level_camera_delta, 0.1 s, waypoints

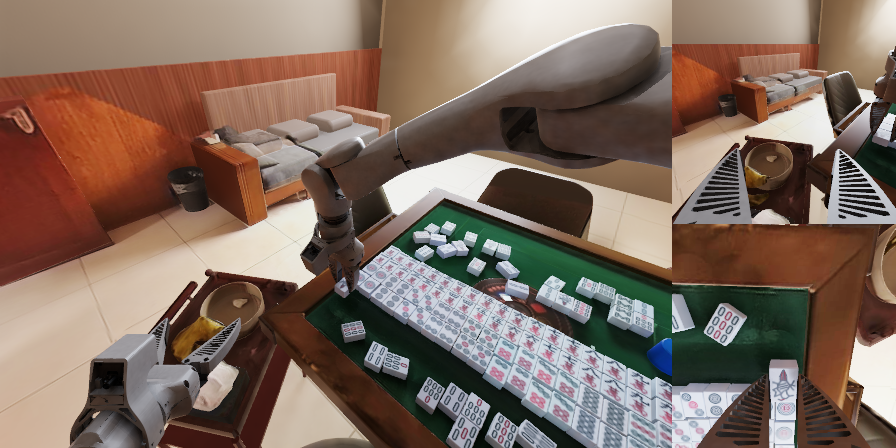R 25 542 484, 11 98 14, -75 0 66, 34. L -244 442 293, -3 37 93, 100 2 2, 119. Base. Camera 583, 0 59 81, 100 0 0

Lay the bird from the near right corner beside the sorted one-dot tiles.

R504515503499501500494 L500500500500500500499 B500500500
